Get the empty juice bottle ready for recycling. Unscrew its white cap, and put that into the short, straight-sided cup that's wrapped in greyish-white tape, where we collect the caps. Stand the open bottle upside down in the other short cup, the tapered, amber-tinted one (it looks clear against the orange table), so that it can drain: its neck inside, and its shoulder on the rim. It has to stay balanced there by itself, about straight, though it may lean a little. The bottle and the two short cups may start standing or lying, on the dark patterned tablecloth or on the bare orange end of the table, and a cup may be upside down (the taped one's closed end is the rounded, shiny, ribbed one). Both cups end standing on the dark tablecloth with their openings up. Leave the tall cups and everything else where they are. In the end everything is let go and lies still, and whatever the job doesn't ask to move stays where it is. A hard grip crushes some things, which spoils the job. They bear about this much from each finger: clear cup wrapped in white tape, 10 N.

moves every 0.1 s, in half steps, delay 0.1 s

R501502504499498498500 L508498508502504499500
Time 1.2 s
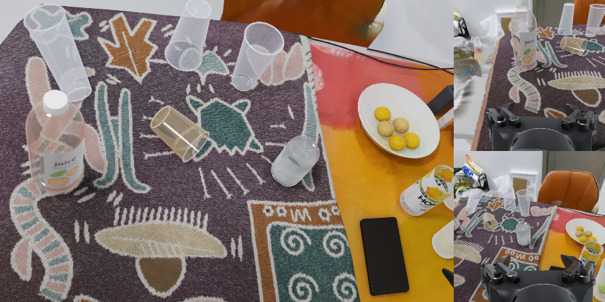C557 R626647303467559574592502539090e662578158 L494685284504558581600498496089e487610142

R502504506498494499500 L516496514502508501500
R505506511497490497487 L531490531507518502500
R508508514497490497487 L545486542509526504500e445520534
R509510518495488495491 L549484549512528505500e441524541
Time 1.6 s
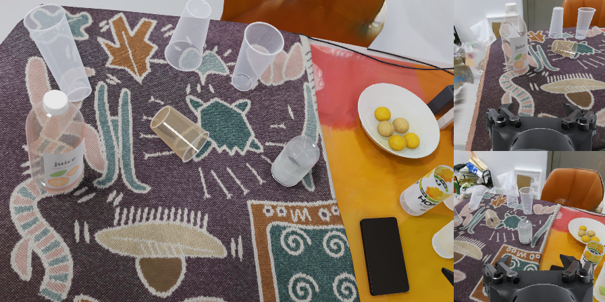C557 R627648304465561571590502543083e665578161 L498683288511556582599499487089e483612145

R510510520495486495500e550490546 L555484549513530503500
R507504519499488496500e542486538 L539490535509522502500
R506510515496486495500 L535490536509520504500
R507516517493482496500 L547486543514526505500
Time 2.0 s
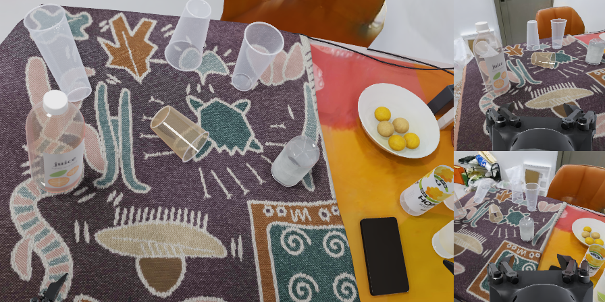C557 R628650307461563567586501551077e672577168 L508680296525550583595503469089e474617152

R509510518495486495500 L539488537511520503500
R511510524496486495500 L539492537509520504500
R507514525495482495500 L551490542512528505500
R508508523496486495500e535482553 L532492535510520506500
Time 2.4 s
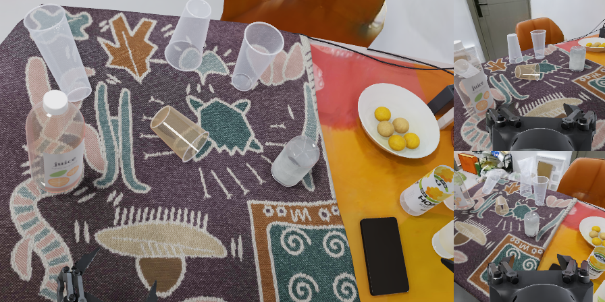C557 R629653310455567559580501560077e679575177 L517678304538544582589509454089e469622161

R507508525496486495500e537478558 L531500529507520511500
R507518525494480493500 L544502533508528512500
R508522535492476492500 L547498543509532516500
R507522542492478492500 L547502541507532519500
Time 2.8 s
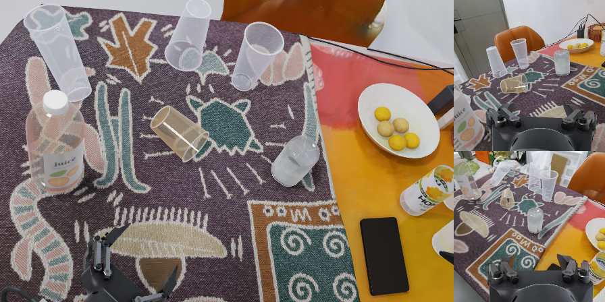C557 R630656314451571550572501569077e687572190 L525677311549542576578518440089e463626172

R507520548494478491500 L548504539507532519500
R502522545492476492500 L548504539509532516500
R500522546492476492500 L545506537509532516500
R499522548492476494500 L542506538509532518500
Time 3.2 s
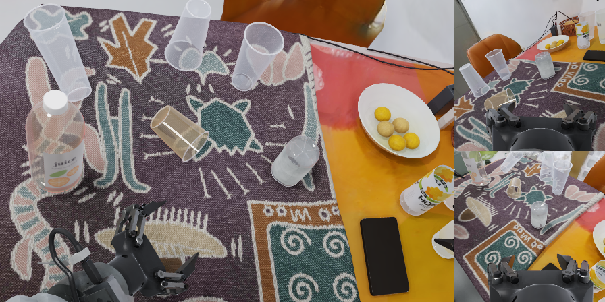C557 R632660322448577538561502579077e693568210 L535678318560545566559531425089e458630189

R495522549492476494500 L535508538510530522500
R491522550494476493500 L529510540509528525500
R483522552494476493500 L523514537505524528500
R483524550494476493500 L517514539506522529500
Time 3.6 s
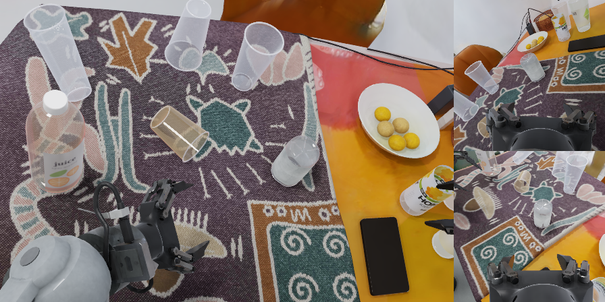C557 R630664331445580526547504588077e694562232 L542680325565552555535543417089e456632205

R478526549495476495500 L516514537506522529500
R476528548495476495500 L515514539504522530500
R473530547496476495500 L517514539504524530500
R468530544497474497500 L517514539506524529500
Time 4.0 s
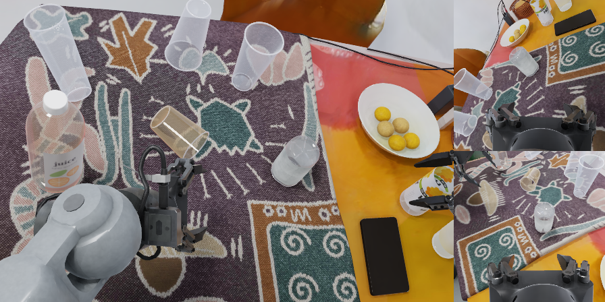C557 R626668342444581515533506594077e689556255 L545683332561565546511551415089e457632221

R465532541497474497500 L511514541506522529500
R464530543498476499500 L507514540504522530500
R457528539498476501500 L500512544507516531500
R456532535500476500500 L492512548507512533500
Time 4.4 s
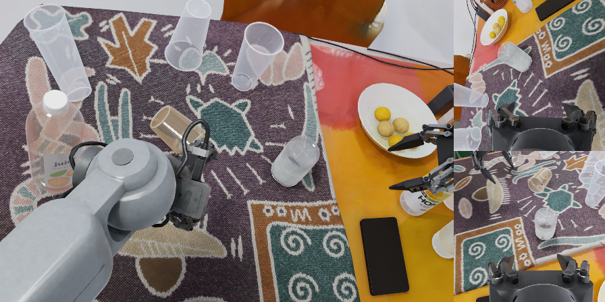C557 R619673350442582504516507598077e679556274 L546686340552575540486554417089e459629237

R451532532501476504500 L489512544508510535500
R450532530501476504500 L483508550510508537500
R452532530503476503500 L482510546508508535500
R450530528504476505500 L482510546506506536500
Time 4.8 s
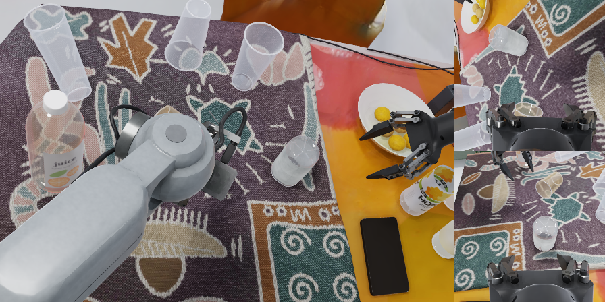C557 R611679356441580495499506600077e668561287 L543689349534584542466553422089e463626249

R467520517501486502500 L489506530504504522500
R473520516501490502500 L493504527503506520500
R474516518501488504500 L484508531503506526500
R473518516501488502500 L492504531502504522500
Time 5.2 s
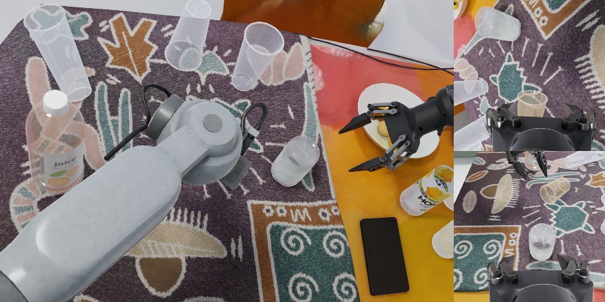C557 R605682360439579489487504599077e659567294 L540690356519588544454547425089e468623257

R476514511501490502500 L492506525501504518500
R480510510501492502500 L489506522500504516500
R486508508501496502500 L493502519502504514500
R485506506501496502500 L494502514501502510500
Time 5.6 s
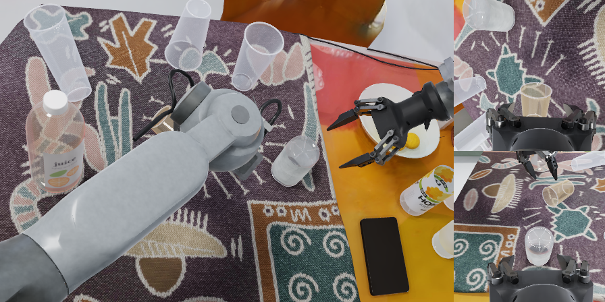C557 R601684362439578485481504598077e652572298 L538691361509589544446542427089e472620264

R488506503501496502500 L497504511500502508500
R487506506501496502500 L497502513500502508500
R487508506501496502500 L497502511500502508500
R485508506502494501500 L497500511500502508500e505484519
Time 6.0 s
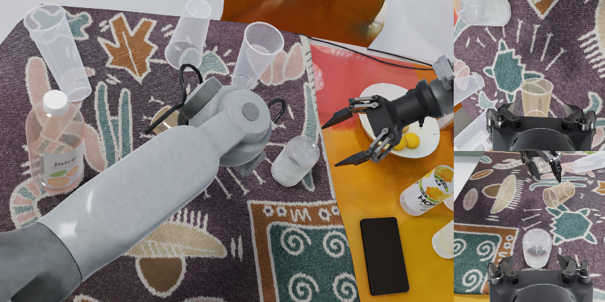C557 R599685363439578484478503598077e649574299 L537692363504590544443538427089e474619266

R490504503 L498500507e500484516
R494502502 L499498504
hold
hold
